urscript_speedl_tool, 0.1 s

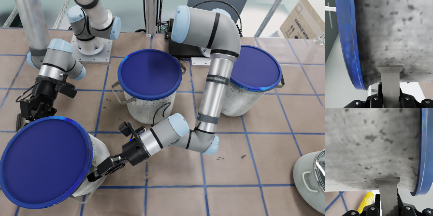R -398 567 228, -17 30 -94, -17 -95 -27, 23. L -172 571 83, -85 16 -51, 10 98 16, 21. Camera 795, 5 87 49, 100 -6 0

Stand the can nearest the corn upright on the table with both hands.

speedl(in_tool([0.007, -0.021, -0.011, 0.00, 0.00, 0.00]), a=5) # right
rq_move(254) # right
speedl(in_tool([0.010, 0.018, -0.014, 0.00, 0.00, 0.00]), a=5) # left
rq_move(255) # left
